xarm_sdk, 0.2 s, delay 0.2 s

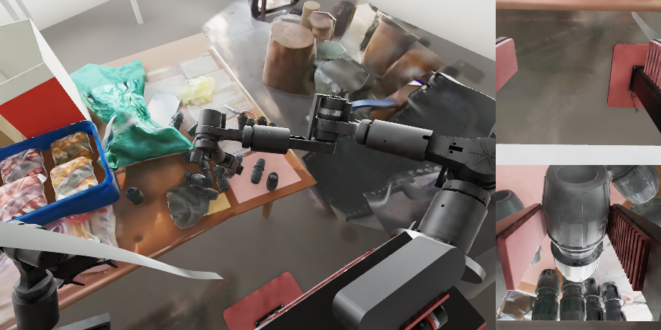R 521 -52 117, 24 -29 -92, 81 58 3, 45. L 364 469 168, -1 -1 -100, 1 -100 1, 86. Camera 27 175 1036, 44 -27 -85, -50 -87 2
right.set_servo_cartesian([521.2, -52.5, 117.5, 178.2, 22.4, 125.0])
right.set_gripper_position(444)
left.set_servo_cartesian([363.7, 469.1, 167.8, 179.5, 0.8, 0.8])
left.set_gripper_position(850)

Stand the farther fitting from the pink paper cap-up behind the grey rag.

right.set_servo_cartesian([571.5, 31.4, 167.7, 164.4, -4.9, 99.3])
right.set_gripper_position(299)
left.set_servo_cartesian([363.8, 469.2, 167.8, 179.6, 0.8, 0.8])
